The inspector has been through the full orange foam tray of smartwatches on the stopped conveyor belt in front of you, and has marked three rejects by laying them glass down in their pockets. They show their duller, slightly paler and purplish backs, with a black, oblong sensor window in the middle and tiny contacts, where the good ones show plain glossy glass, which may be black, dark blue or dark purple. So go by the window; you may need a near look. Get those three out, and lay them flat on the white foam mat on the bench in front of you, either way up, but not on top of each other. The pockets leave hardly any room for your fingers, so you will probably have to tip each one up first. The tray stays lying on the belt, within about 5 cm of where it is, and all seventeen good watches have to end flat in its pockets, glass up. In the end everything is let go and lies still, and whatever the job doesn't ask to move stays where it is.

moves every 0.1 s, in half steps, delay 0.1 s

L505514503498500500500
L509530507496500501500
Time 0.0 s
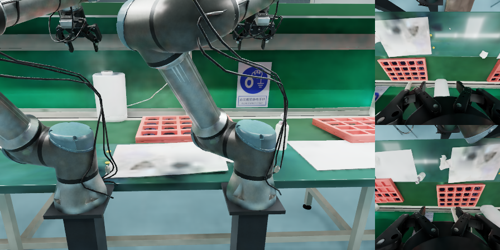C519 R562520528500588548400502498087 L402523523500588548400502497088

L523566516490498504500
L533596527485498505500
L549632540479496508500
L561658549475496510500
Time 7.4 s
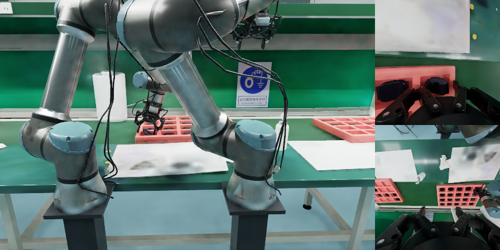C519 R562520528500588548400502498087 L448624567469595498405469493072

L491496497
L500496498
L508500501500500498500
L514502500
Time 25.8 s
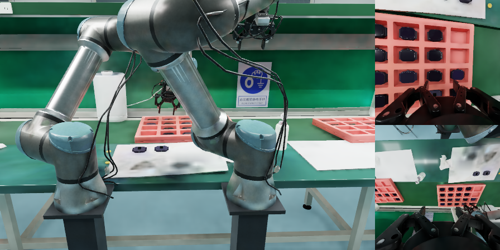C519 R562520528500588548400502498087 L471612616485599498401485493072

L495540592499500508500
L498544559499500506500
L497536533
L499524516
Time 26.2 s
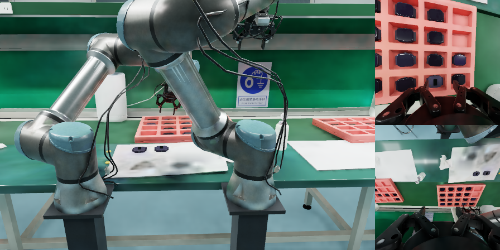C519 R562520528500588548400502498087 L471616626482598498402482493072

L499514508
L499508504
L498504502
hold
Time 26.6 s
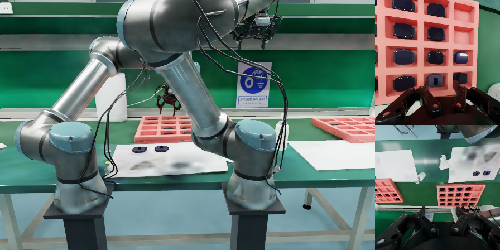C519 R562520528500588548400502498087 L471618628481598498402481493072

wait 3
L500510500
L500522498
L502528498
L502534498
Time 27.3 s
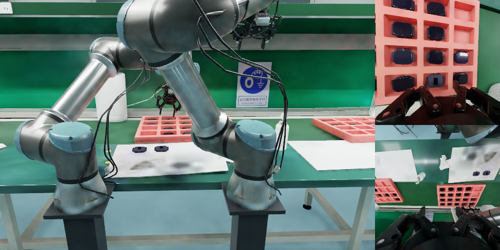C519 R562520528500588548400502498087 L470619628481598498402481493072

L502530498
L502526500
L502518500
L502512500
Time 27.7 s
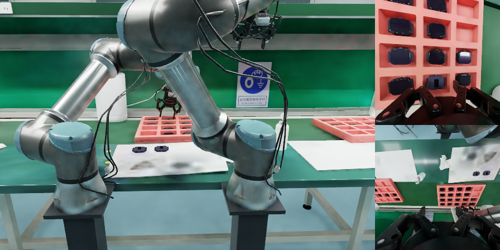C519 R562520528500588548400502498087 L470623628481598498402481493072

L498506498
L496504499
L489502498
L486500498
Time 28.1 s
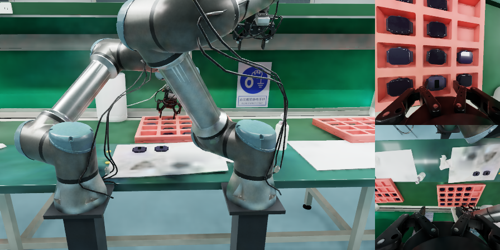C519 R562520528500588548400502498087 L470624628481598498402481493072

L481500497
L477498498
L475498496
L475498496
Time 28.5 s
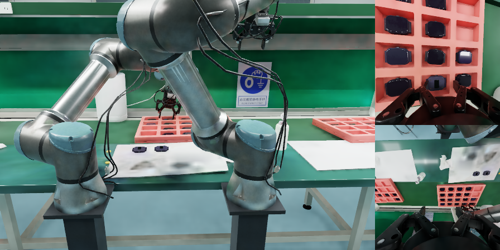C519 R562520528500588548400502498087 L469624628481598498402481493073

L481498497
L486498498
L489498498
L491498497
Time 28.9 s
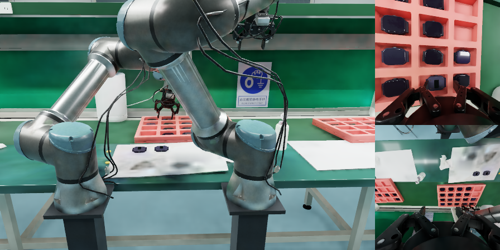C519 R562520528500588548400502498087 L467624628481598498402481493073

L492498499
L494498499
L494498499
L494498499
L498496498499500508500
L504494499498500514500
L506494499499500516500
L508496501498500514500
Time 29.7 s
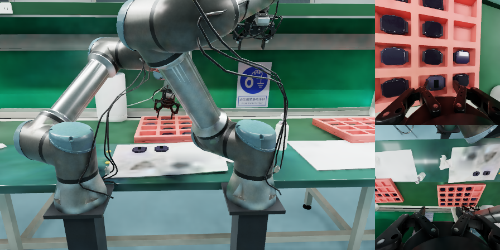C519 R562520528500588548400502498087 L467623628478597498403478493072

L508500501500500510500
L508504501499500508500
L508506501501500506500
L510510498
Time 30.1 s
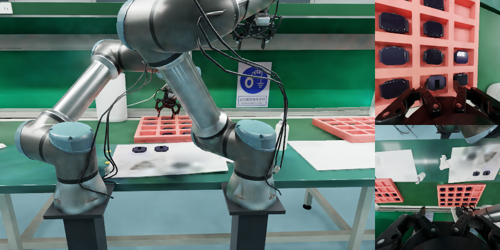C519 R562520528500588548400502498087 L467623628474596498404474493072

L510510498
L510510498499500504500
L506506499
L504504499
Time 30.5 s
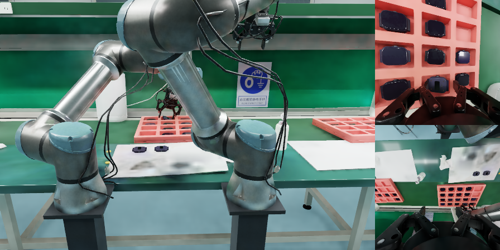C519 R562520528500588548400502498087 L469624628472596498404472493072

L498500498499500504500
L491498497499500506500
L486498498499500506500
L479498497499500508500
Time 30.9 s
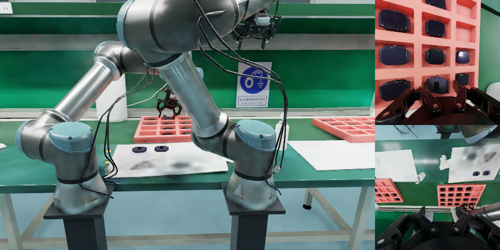C519 R562520528500588548400502498087 L469624628471596498405471493072

L481496497499500506500
L484496499
L492496499
L502498498
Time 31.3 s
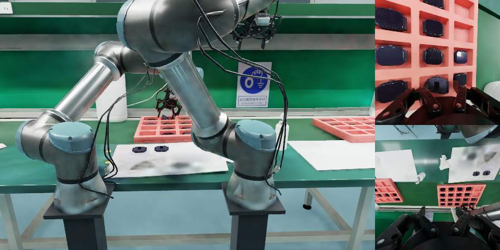C519 R562520528500588548400502498087 L467624628468595497405468493072

L508500499500498498500
L514502500
L514506500
L512506500
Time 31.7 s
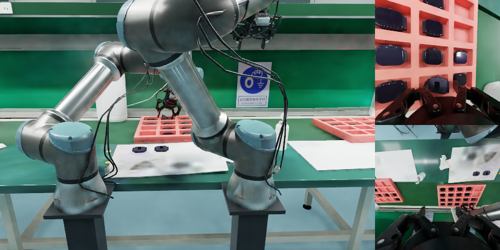C519 R562520528500588548400502498087 L467624628468595497405468493072

L508504501
L506502501
L504500501
L504500501
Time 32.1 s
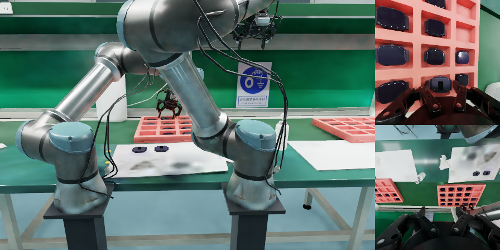C519 R562520528500588548400502498087 L468625628469595497405469493072

L504498499
L504498499
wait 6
L502498500500502500473
L502498500500502500473
L502498500500502500473
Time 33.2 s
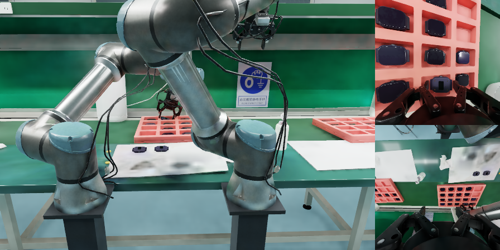C519 R562520528500588548400502498087 L468625628469595497405469493072

hold
L497482496500500500484
L497472496500500500484
L497448496500500500484
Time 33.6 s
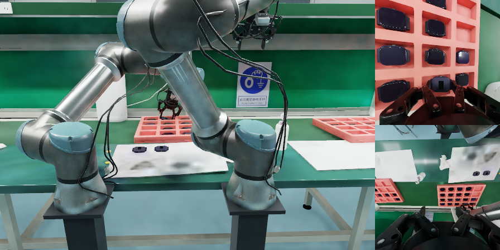C519 R562520528500588548400502498087 L469624628469595497405469493061

L496428499
L504422473501500496490
L511422447501500494490
L525438396502500488490
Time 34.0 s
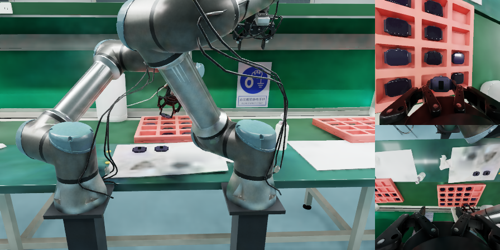C519 R562520528500588548400502498087 L469617627469595497405469493061

L536454354501500484490
L545470320501500482490
L549482297501500480490
L551490285502500477490
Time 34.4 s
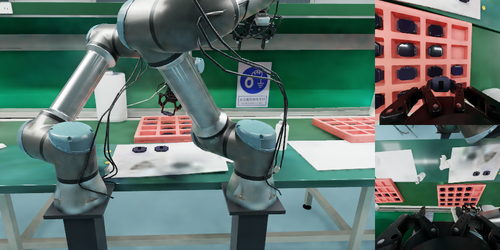C519 R562520528500588548400502498087 L473611612475597498403475493061

L552496278502500477490
L554498276502500477490
L554498276502500477490
L554498276502500477490
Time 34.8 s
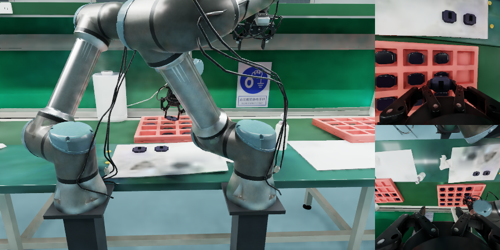C519 R562520528500588548400502498087 L480611586485599499401485493061

L554498276500500478490
L554502276500500478490
L554506276500500478490
L551524287502500477490
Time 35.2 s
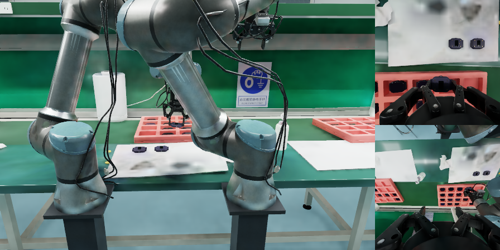C519 R562520528500588548400502498087 L488610559494600499400494493061

L547540299502500477490
L535560344501500482490
L525574384501500484490
L512572429500500490490
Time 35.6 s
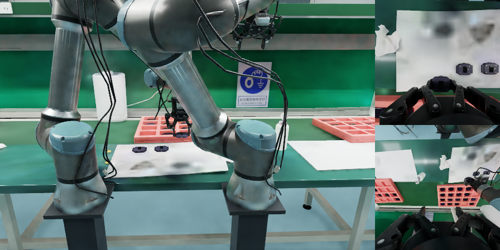C519 R562520528500588548400502498087 L494615535503600500400503493061

L505566459501500494490
L501550480
L498532490
L497518494
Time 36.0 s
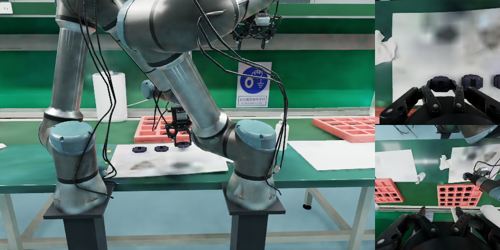C519 R562520528500588548400502498087 L496623528507600501401507493061

L497510496
L498506498
L496504499
L496502501
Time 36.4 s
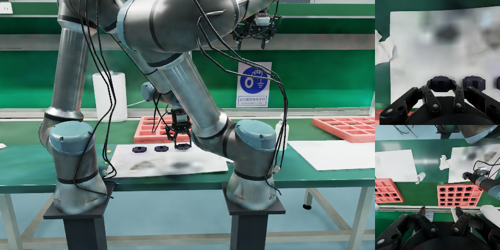C519 R562520528500588548400502498087 L496624528507600501401507493061

hold
hold
L498500500500500500514
L498498500500500500511
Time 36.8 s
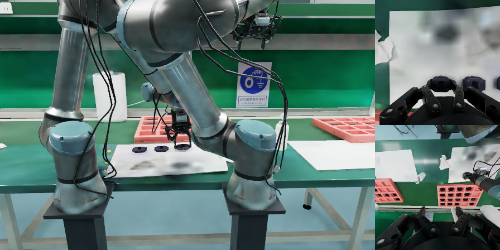C519 R562520528500588548400502498087 L495624528507600501401507493061

L500482500500500500511
L500464500500500500511
L502420500500500500505
L502380502
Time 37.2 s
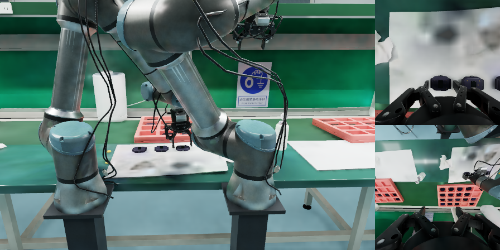C519 R562520528500588548400502498087 L495623528507600500400507493072

L502354502
L502340502
L502356500
L502376500
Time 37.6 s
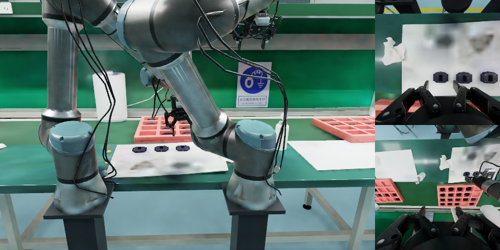C519 R562520528500588548400502498087 L495605528507600500400507493072

L502412500
L502444500
L502468500
L502482500
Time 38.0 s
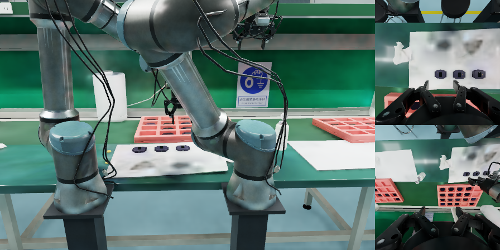C519 R562520528500588548400502498087 L495596528507600500400507493072

L502490500
L502494502
L502496502
hold
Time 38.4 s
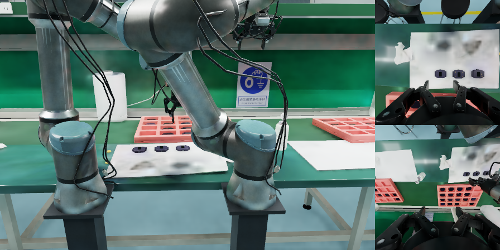C519 R562520528500588548400502498087 L495594528507600500400507493072

hold
hold
hold
hold
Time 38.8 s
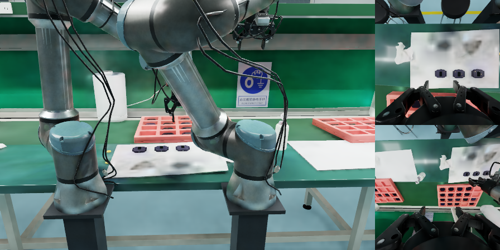C519 R562520528500588548400502498087 L495594528507600500401507493072

hold
hold
hold
hold
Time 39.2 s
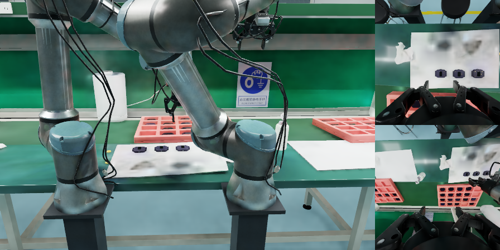C519 R562520528500588548400502498087 L495594528507600501401507493072

hold
hold
hold
hold
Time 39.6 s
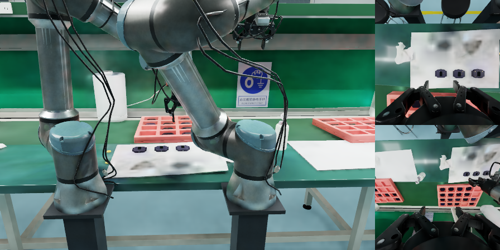C519 R562520528500588548400502498087 L495594528507600501401507493072

done
